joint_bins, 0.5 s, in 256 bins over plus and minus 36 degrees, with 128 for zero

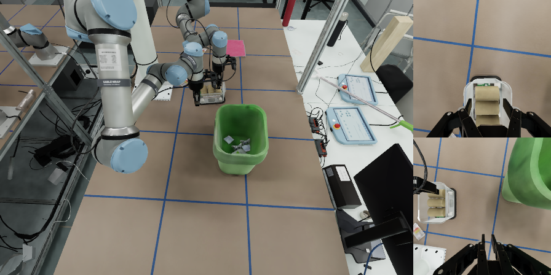R joints 37 -86 134 -99 114 54, 327 -343 205, 0 0 -100, 14 -99 0, 20. L joints -27 -154 -73 -85 -109 -78, 434 -86 110, 0 1 -100, 13 -99 0, 78. Camera 425 -1125 1021, -4 57 -82, 100 5 -1

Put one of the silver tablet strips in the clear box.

128 128 128 128 128 128 59 128 128 128 128 128 128 226
